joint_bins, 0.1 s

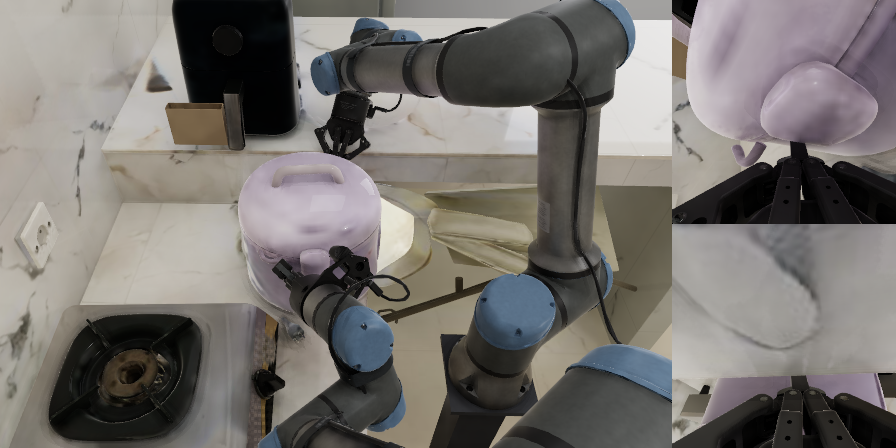R joints -144 -109 -96 -88 123 42, 300 -700 -14, 24 59 -77, -96 26 -10, 0. L joints -139 -127 -103 19 80 68, 379 -405 -8, 43 -75 -50, -61 16 -77, 0. Camera 279 197 761, 1 -69 -73, -100 -2 0

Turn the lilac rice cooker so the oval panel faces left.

128 128 128 128 128 128 1 128 128 128 128 128 128 0
